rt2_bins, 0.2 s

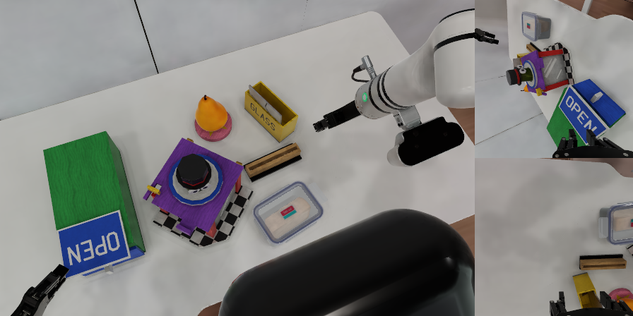R 356 -240 176, 34 2 -94, -5 100 0, 61. L 262 295 167, 66 -53 -53, -21 55 -81, 23. Camera 99 56 767, 38 -15 -91, -36 -93 0

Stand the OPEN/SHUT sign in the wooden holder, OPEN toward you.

0 128 128 128 128 128 128 3 121 138 119 91 123 143 165
